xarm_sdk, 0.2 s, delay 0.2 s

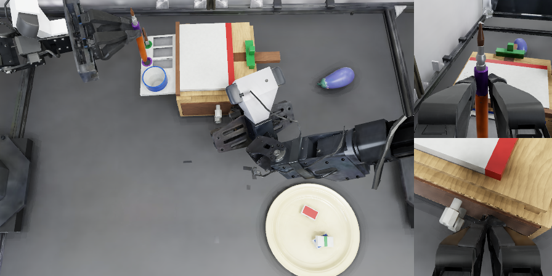R 135 -43 67, 68 29 -67, 39 -92 -1, 0. L 233 138 197, 28 -96 -9, -96 -28 -1, 11. Camera -116 8 679, 30 1 -95, -1 -100 -1
right.set_servo_cartesian([135.4, -43.4, 67.4, -178.8, -47.7, 21.8])
right.set_gripper_position(0)
left.set_servo_cartesian([232.6, 137.8, 197.4, -170.7, -84.7, -83.2])
left.set_gripper_position(148)

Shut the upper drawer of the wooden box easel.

right.set_servo_cartesian([126.4, -47.0, 77.8, -179.0, -47.8, 21.9])
right.set_gripper_position(3)
left.set_servo_cartesian([232.8, 137.8, 195.7, -171.6, -85.6, -82.2])
left.set_gripper_position(4)
